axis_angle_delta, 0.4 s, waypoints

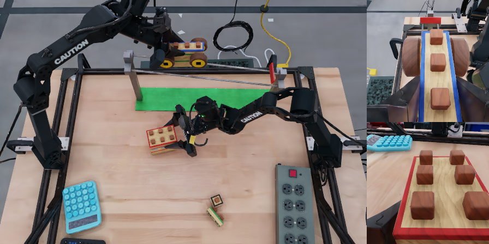R 71 75 56, -22 92 -32, 97 23 -1, 63. L 250 20 313, -2 -84 -55, -100 2 0, 31. Camera -304 2 1023, 41 1 -91, 0 -100 -1

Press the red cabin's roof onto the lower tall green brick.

right position: 0.0 0.0 2.8; rotation: -0.13 -0.99 -0.01 0.5; gripper: 2.3
left position: 0.0 0.0 0.0; rotation: -0.63 -0.62 -0.47 0.1; gripper: 0.0
